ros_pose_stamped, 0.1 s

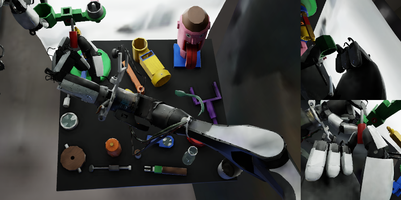R 544 158 253, 92 32 -22, 23 -90 -36, 14, tips 43 86 59, 44 47 64, 24 70 -1, 38 69 -17, 50 68 -32. L 613 230 267, 3 -55 -83, 100 5 1, 42, tips 22 -101 77, 22 -31 79, 20 -72 15, 37 -71 4, 53 -69 -8. Camera 150 -3 854, 37 -2 -93, -3 -100 0
right_pose: {position: {x: 0.5437, y: 0.1583, z: 0.2530}, orientation: {x: -0.782, y: 0.018, z: -0.584, w: 0.218}}
right_gripper: {position: 0.0142}
right_thumb: {thumb_x: 0.0426, thumb_y: 0.0861, thumb_z: 0.0589}
right_index: {index_x: 0.0440, index_y: 0.0468, index_z: 0.0643}
right_middle: {middle_x: 0.0237, middle_y: 0.0695, middle_z: -0.0009}
right_ring: {ring_x: 0.0380, ring_y: 0.0695, ring_z: -0.0165}
right_little: {little_x: 0.0498, little_y: 0.0679, little_z: -0.0320}
left_pose: {position: {x: 0.6128, y: 0.2305, z: 0.2667}, orientation: {x: 0.660, y: 0.693, z: -0.197, w: 0.213}}
left_gripper: {position: 0.0423}
left_thumb: {thumb_x: 0.0223, thumb_y: -0.1005, thumb_z: 0.0769}
left_index: {index_x: 0.0215, index_y: -0.0310, index_z: 0.0789}
left_middle: {middle_x: 0.0202, middle_y: -0.0723, middle_z: 0.0152}
left_ring: {ring_x: 0.0370, ring_y: -0.0707, ring_z: 0.0036}
left_little: {little_x: 0.0532, little_y: -0.0686, little_z: -0.0079}

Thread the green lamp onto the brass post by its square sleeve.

right_pose: {position: {x: 0.5435, y: 0.1583, z: 0.2528}, orientation: {x: -0.782, y: 0.018, z: -0.584, w: 0.218}}
right_gripper: {position: 0.0000}
right_thumb: {thumb_x: 0.0427, thumb_y: 0.0866, thumb_z: 0.0591}
right_index: {index_x: 0.0440, index_y: 0.0465, index_z: 0.0645}
left_pose: {position: {x: 0.6129, y: 0.2211, z: 0.2617}, orientation: {x: 0.669, y: 0.686, z: -0.200, w: 0.204}}
left_gripper: {position: 0.0000}
